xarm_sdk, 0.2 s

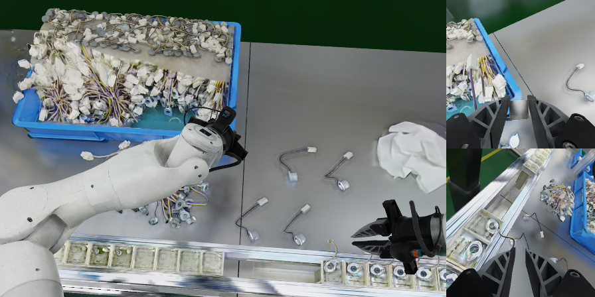R 294 -305 203, 5 69 -72, 81 39 43, 12. L 535 -10 186, 61 -24 -75, -48 -87 -12, 23. Camera 95 -32 1041, 42 3 -91, 7 -100 0
right.set_servo_cartesian([294.2, -305.4, 203.0, 149.4, -32.8, 133.4])
right.set_gripper_position(132)
left.set_servo_cartesian([534.8, -10.3, 186.3, -171.1, -40.4, -35.0])
left.set_gripper_position(241)

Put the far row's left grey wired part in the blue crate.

right.set_servo_cartesian([294.3, -305.4, 203.2, 149.4, -32.8, 133.4])
right.set_gripper_position(127)
left.set_servo_cartesian([569.6, 41.5, 187.5, -168.7, -41.7, -32.1])
left.set_gripper_position(105)
